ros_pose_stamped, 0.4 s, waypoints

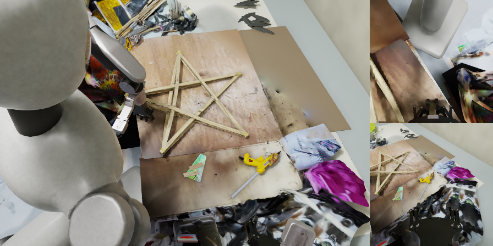R 252 -425 283, 74 31 -60, 39 -92 0, 69. L 280 177 12, 0 0 -100, -47 88 0, 15. Camera 51 -349 911, 33 38 -87, 75 -66 0
right_pose: {position: {x: 0.2515, y: -0.4249, z: 0.2829}, orientation: {x: -0.876, y: -0.176, z: -0.439, w: 0.091}}
right_gripper: {position: 0.0694}
left_pose: {position: {x: 0.2798, y: 0.1767, z: 0.0121}, orientation: {x: -0.245, y: 0.970, z: 0.001, w: 0.002}}
left_gripper: {position: 0.0149}

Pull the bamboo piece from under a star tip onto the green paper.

left_pose: {position: {x: 0.2674, y: 0.1704, z: 0.0326}, orientation: {x: -0.238, y: 0.971, z: 0.002, w: -0.001}}
left_gripper: {position: 0.0091}
